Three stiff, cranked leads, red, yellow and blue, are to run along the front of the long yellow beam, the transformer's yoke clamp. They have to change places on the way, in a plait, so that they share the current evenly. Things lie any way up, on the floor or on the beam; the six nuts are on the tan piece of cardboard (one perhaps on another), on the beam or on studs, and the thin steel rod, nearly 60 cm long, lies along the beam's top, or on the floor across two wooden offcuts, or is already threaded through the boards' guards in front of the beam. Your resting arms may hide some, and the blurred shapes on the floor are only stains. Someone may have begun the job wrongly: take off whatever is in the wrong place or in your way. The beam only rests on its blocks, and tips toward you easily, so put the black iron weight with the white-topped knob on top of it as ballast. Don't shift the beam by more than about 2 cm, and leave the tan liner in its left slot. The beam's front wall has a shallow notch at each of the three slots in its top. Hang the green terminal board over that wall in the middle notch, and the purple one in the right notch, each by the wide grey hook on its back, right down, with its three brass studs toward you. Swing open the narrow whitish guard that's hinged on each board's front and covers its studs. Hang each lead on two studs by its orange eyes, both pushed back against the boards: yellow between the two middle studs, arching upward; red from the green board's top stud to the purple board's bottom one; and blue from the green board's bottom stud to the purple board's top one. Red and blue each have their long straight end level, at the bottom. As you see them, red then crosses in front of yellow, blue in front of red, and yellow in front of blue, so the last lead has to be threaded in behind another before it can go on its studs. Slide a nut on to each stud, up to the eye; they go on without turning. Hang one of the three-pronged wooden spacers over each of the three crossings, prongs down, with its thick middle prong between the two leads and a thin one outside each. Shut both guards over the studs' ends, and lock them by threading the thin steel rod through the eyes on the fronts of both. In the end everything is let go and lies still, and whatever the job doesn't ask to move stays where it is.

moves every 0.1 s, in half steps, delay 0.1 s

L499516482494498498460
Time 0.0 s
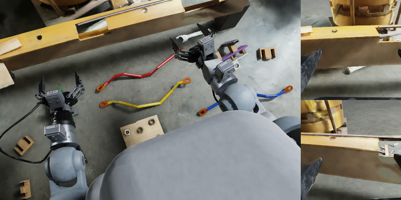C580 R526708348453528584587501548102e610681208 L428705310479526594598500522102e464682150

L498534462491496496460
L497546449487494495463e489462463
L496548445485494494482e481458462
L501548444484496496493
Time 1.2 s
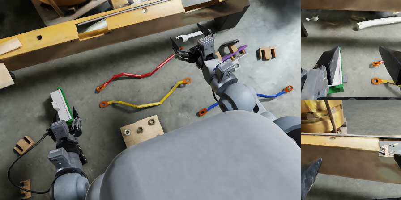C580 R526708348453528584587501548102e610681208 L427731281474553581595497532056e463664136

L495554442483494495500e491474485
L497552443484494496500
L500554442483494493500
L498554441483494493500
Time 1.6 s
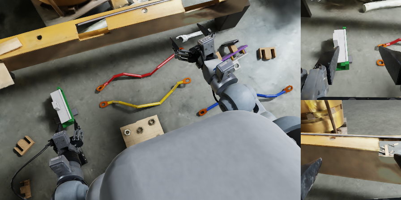C580 R526708348453528584587501548102e610681208 L427741271473562574593497536056e463660133

L493552441484494496500
L496554440484492496500
L496554440483492493500e492486493
L498552441483494493500e485486494
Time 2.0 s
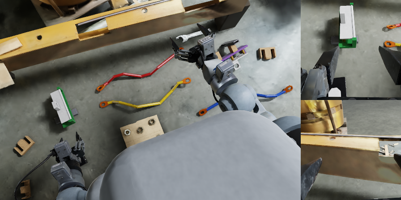C580 R526708348453528584587501548102e610681208 L426751260472570566591497541056e465657132

L497552443484496496500
L498554441485494494500
L499554439483494493500
L496548445485494494500
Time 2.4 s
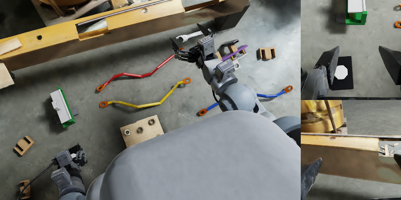C580 R526708348453528584587501548102e610681208 L426761249473578557590498544056e464655131

L497540454486494497500
L496534462488496497500
L497520480494498498500e486496498
L498516484496498499500e484496498
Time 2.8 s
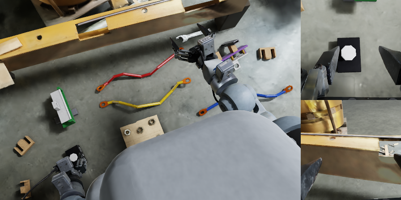C580 R526708348453528584587501548102e610681208 L425768241474583549588499547056e464655131

L500516483496498499500
L502518479494498498500
L500514483
L500512485496500499500
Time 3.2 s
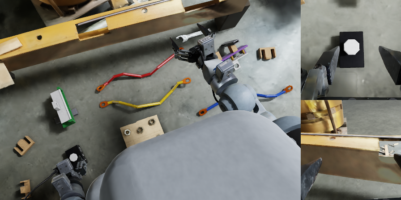C580 R526708348453528584587501548102e610681208 L425771238474584547587500548056e462655131

L500512485496498499500
L500512485
L500512485496498499500
L499508491
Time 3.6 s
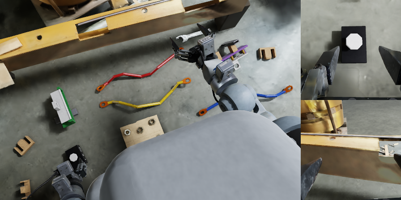C580 R526708348453528584587501548102e610681208 L425773235474585545587500549056e462655131

L500504496e489500500
Le489498500
hold
hold
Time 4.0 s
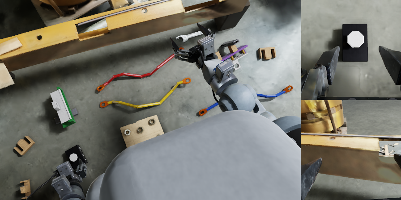C580 R526708348453528584587501548102e610681208 L425774235475586545587500549056e461655131

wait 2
L494518504
L489534511498500499500
L484544517
L486542518498500499500
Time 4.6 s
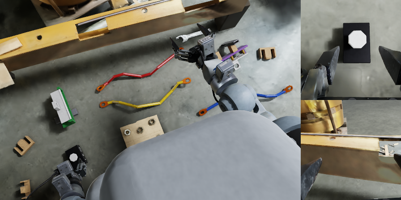C580 R526708348453528584587501548102e610681208 L424778236475586544587500550056e460658132

L491532511
L494526510
L496524511
L495520513
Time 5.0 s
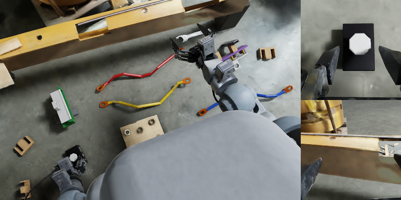C580 R526708348453528584587501548102e610681208 L422784238475587543587501550056e459664136

L496516511e483514510
L497510507e483506506
L498510506
L497510507
